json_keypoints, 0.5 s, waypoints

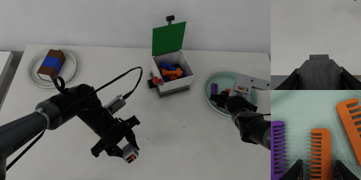R 466 -268 17, 60 -15 -78, -25 -97 0, 34. L 244 60 92, -26 -53 -81, 60 -75 29, 39. Camera 89 31 688, 50 4 -86, 7 -100 0
{"right": {"points": [393.6, -249.3, 110.9, 472.5, -241.7, 16.8, 458.8, -293.9, 16.6]}, "left": {"points": [275.2, 123.1, 188.7, 261.3, 37.8, 100.5, 226.1, 81.6, 83.2]}}

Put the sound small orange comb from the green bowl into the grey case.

{"right": {"points": [393.1, -249.8, 113.2, 467.6, -258.9, 19.1, 462.5, -278.2, 19.0]}, "left": {"points": [276.9, 121.8, 190.1, 252.1, 49.4, 97.1, 240.0, 64.1, 91.1]}}
